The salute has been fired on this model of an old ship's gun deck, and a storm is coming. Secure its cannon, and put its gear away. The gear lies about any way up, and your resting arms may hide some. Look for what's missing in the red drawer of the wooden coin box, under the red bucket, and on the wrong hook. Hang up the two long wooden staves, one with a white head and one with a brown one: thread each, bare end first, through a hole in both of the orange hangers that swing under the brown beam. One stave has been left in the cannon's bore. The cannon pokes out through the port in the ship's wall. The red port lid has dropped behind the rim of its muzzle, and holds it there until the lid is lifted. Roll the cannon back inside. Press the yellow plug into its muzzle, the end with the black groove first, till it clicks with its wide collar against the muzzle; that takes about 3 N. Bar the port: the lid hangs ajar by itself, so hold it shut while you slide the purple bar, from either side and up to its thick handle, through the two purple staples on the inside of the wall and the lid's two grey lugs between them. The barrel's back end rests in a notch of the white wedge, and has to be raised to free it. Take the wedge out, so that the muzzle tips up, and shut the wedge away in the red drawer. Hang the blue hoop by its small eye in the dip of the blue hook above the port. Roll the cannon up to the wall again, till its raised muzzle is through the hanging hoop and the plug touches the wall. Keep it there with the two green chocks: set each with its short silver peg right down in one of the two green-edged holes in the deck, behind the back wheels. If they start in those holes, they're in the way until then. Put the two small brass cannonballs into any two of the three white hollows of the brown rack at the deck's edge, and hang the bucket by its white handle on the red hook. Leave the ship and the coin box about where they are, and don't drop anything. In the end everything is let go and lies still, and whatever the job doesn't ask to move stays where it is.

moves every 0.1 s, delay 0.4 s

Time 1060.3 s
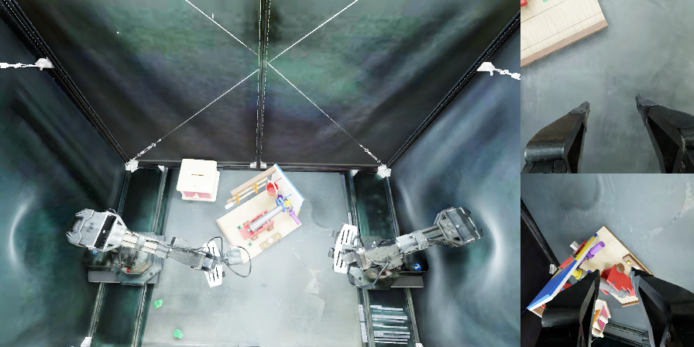C564 R564759314489590542477539411030 L466798295526597505521500402046

L472507465501513504500
L472507467501512504493
L469507465501513504493
L465507458501515504500
L471507468501513504500
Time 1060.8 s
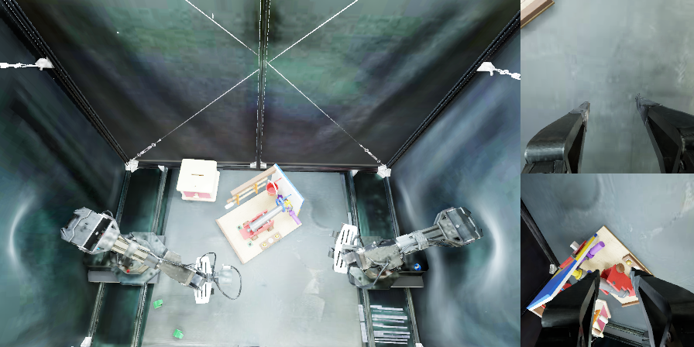C564 R564759314489590542477539411030 L458797279525597500504499400046

L470508470501513504500
L469508468501513504500
L464507459501515504500
L471507469502512503500
L472507470502512503494
